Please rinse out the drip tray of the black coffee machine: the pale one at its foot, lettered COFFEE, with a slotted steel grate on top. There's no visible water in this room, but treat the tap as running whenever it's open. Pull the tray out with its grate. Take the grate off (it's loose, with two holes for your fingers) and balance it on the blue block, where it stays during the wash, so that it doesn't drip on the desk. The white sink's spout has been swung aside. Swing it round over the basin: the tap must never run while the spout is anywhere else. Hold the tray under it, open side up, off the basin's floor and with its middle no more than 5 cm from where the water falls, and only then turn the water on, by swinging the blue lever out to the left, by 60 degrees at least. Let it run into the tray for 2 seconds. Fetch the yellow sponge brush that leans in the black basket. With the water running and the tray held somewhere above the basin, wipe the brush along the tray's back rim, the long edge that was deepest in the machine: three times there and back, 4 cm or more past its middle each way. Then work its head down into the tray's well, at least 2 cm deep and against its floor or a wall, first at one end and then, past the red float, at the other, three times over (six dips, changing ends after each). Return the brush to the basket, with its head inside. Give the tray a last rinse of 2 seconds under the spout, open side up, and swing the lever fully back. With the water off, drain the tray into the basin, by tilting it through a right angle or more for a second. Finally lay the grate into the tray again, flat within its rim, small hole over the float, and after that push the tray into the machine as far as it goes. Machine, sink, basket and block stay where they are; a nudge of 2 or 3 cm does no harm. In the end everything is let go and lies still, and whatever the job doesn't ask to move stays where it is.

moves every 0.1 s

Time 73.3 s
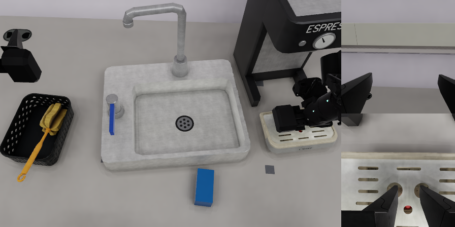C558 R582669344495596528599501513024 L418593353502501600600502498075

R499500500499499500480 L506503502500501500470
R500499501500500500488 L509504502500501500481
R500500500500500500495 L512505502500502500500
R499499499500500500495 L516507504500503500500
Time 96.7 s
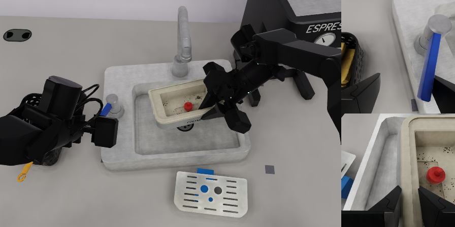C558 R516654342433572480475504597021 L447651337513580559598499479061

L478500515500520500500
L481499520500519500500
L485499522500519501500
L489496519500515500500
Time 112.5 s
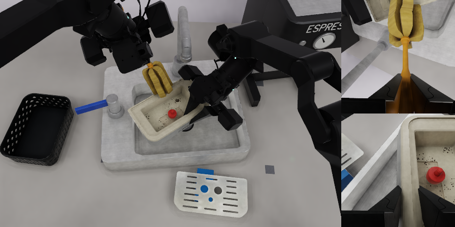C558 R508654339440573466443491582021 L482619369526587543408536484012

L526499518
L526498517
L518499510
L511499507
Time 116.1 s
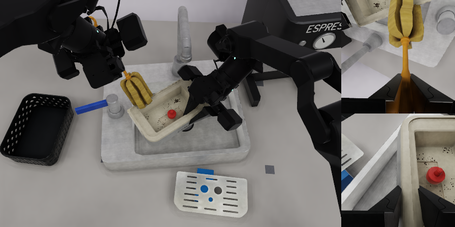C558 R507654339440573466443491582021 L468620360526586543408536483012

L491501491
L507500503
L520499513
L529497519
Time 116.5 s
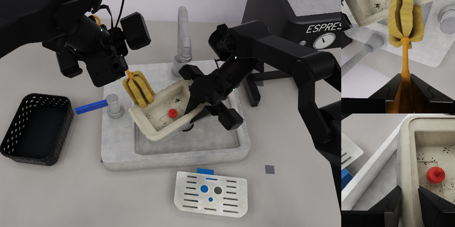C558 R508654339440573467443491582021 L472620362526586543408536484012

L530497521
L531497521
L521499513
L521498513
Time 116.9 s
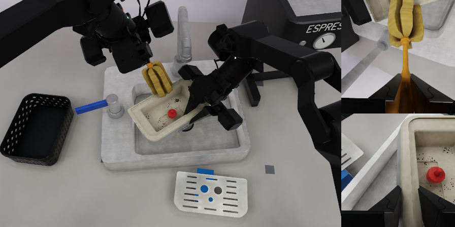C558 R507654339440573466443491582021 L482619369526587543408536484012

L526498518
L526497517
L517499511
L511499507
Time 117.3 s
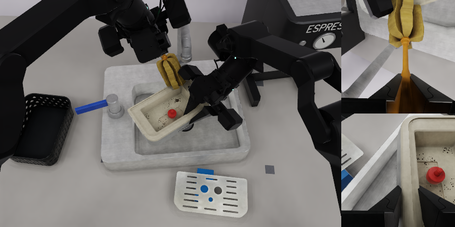C558 R507654339440572466443491582021 L490619374526587543408535484012

L495500496
L481501485
L472502480
L471504478
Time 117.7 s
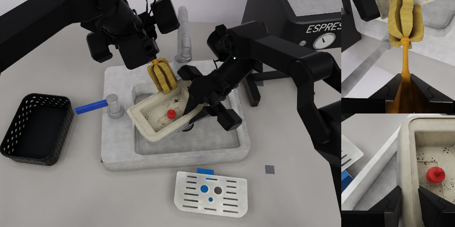C558 R507654339440572466443491582021 L483619369526586543408536483012

L470504478
L481502485
L480502485
L476502481
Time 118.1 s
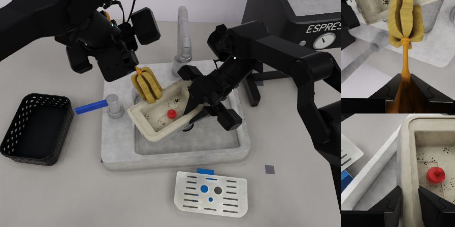C558 R507654339440572466443491582021 L473620363526586543408536483012

L475503483
L484503488
L490501492
L495499495
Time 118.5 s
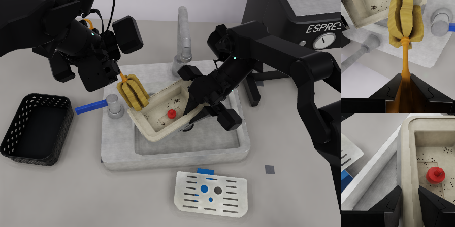C558 R507654339440572466443491582021 L466620358526586543408536483012

L498498498
L505492492506500502490
L509484486513499503490
L513485481516499504490
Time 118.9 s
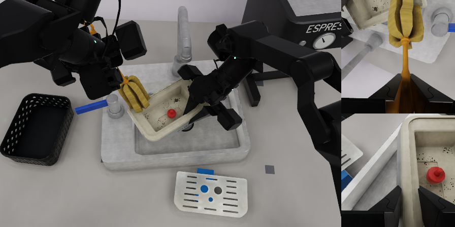C558 R507654339440572466443491582021 L469617354524582552407535487012

L513488482517499504490
L514490481517499504490
L515490481517498504490
L515492481515498504490
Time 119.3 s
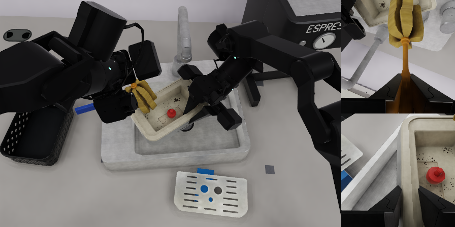C558 R507654339440572466443490582021 L475613346519570569405531494012

L513494483513499503490
L510496487511499503490
L506498493506500501490
L505498495505500501490
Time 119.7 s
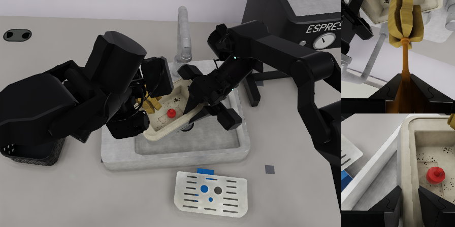C558 R507654339440572466443490582021 L478612342516561578404529497012

L505498494505500501490
L506498493505499501490
L505498495504499500490
L504498495504500501490
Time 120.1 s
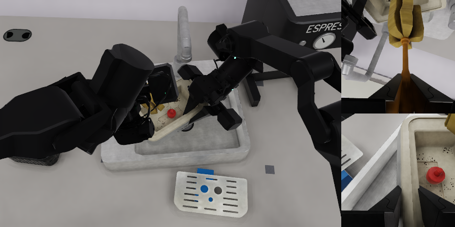C558 R507654339440572466443490582021 L480612339515556582404528498012

L504499496504500501490
L504498496504500501490
L503498496504500500490
L502499497
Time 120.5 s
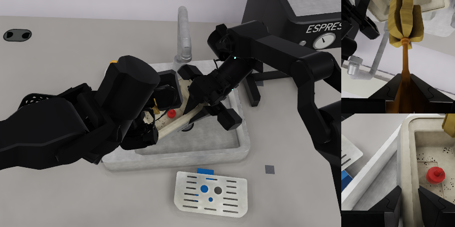C558 R507654339440572466443490582021 L482612338514552584404527500012

hold
hold
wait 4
L500506500
L501512500
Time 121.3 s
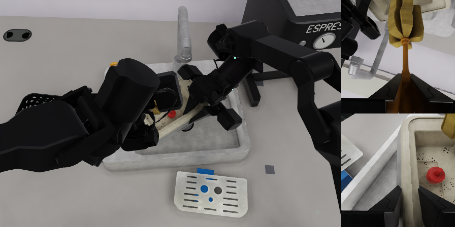C558 R507654339440572466443490582021 L482613338515551585404528500012

L500521501
L500523501
L500522501
L500513501
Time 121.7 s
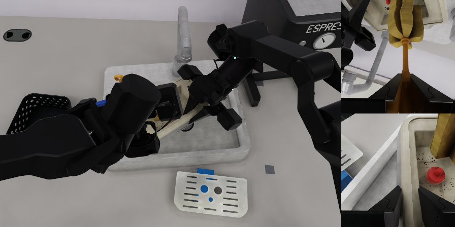C558 R507654339440572466443490582021 L482621338514551585404527500012

L500510501
L499511501
L499512501
L500509501
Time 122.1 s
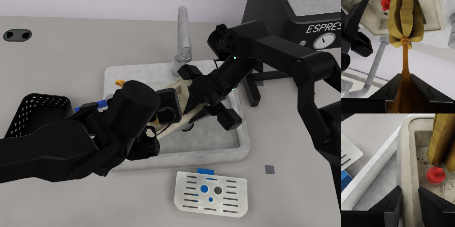C558 R507654339440572466443490582021 L482624338514551585404527500012

L500508501
L500507501
L500504501
L500505500
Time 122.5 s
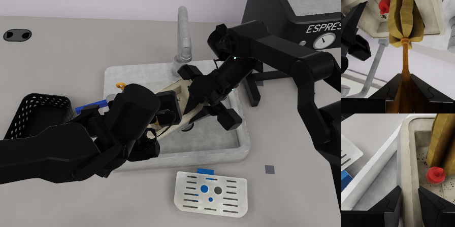C558 R507654339440572466443491582021 L482627339514551585404528500012

L500506500
L500505501
L500504500
L500502500
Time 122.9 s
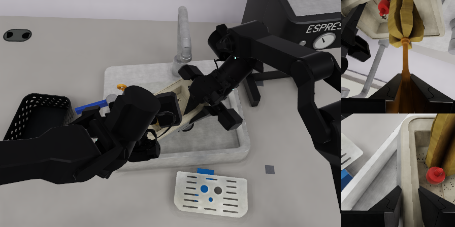C558 R507654339440573467443491582021 L482628339515551585404528500012

hold
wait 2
L501479499
L503458498
L518455508
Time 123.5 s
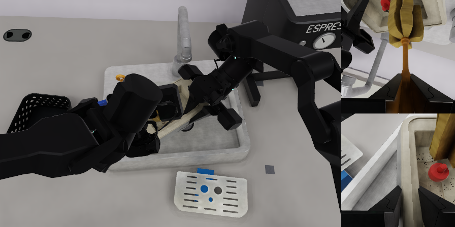C558 R507654339439572466443490582021 L483619339514552584404526500012

L531465520
L532492523
L526512520
L519519515
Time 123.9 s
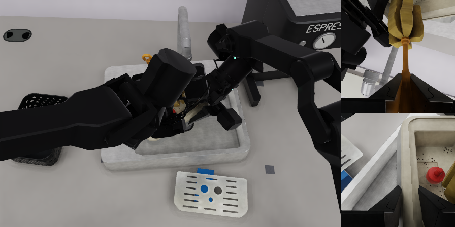C558 R507654339439572466443490582021 L494617346514552584404527500012

L510524510
L504532506
L501532504
L500517501
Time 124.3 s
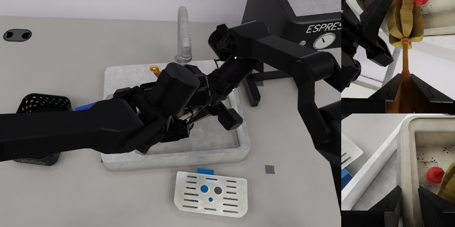C558 R508654340440573467443491582021 L496627349514551585404527500012

L500503500
L500492499
L499483498
L493469492
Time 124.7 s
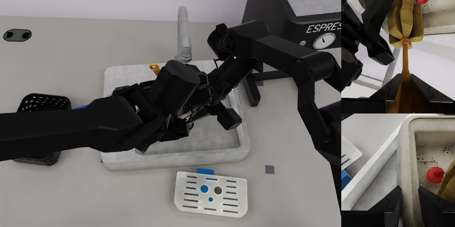C558 R507653340439572467443490582021 L496624348514552584404526500012

L487459487
R501502500 L479472482
L473491479
L478502484
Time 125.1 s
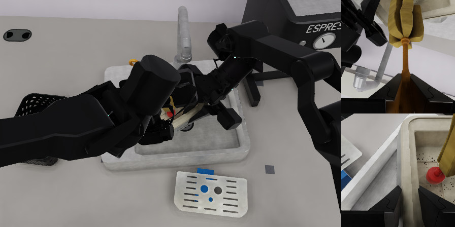C558 R507653340439572467443490582021 L487616341514552584404526500012

L485513490
L486524493
L487525494
L493523498
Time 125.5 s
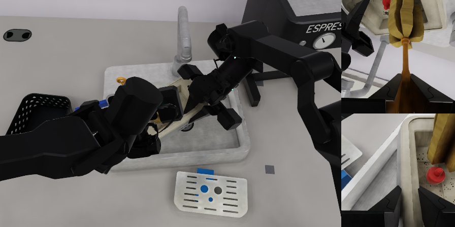C558 R507654340439572467443490582021 L482624339514552584404527500012

L498525501
L500516500
L500505500
R498498500 L501482499
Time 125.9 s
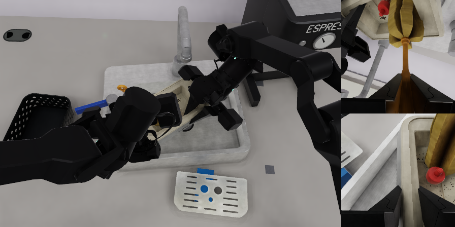C558 R507654340440573467443491582021 L482628339514551585404528500012

L502464498
L515457507
L526462516
L530484520
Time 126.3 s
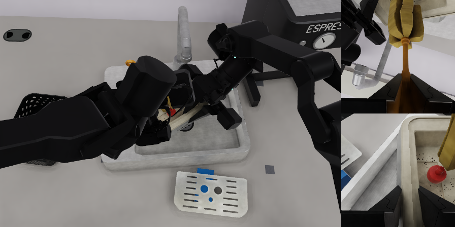C558 R507653340439572467443490582021 L489614342515552584404527500012

L527505520
L519512515
L511519510
L506529508
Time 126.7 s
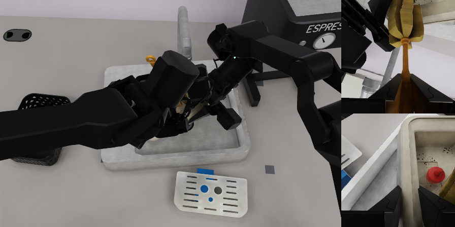C558 R507654340439572467443490582021 L495621348514552584404527500012

L504528506
L502517503
L501510502
L500502500
